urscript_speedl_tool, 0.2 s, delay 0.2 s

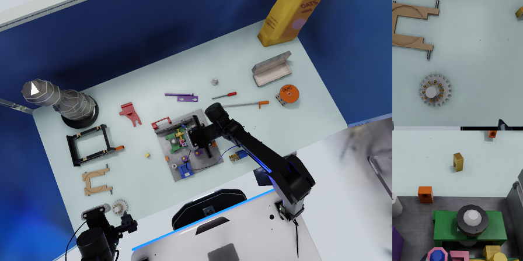R -39 906 87, -81 51 -30, -35 0 94, 13. L -264 775 -165, -16 88 44, 94 0 35, 79. Camera 968, 0 99 15, 100 0 0

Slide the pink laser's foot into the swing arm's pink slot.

speedl(in_tool([-0.015, 0.000, 0.017, 0.00, 0.00, 0.00]), a=5) # right
rq_move(255) # right
speedl(in_tool([0.000, 0.000, 0.000, 0.00, 0.00, 0.00]), a=5) # left
rq_move(26) # left
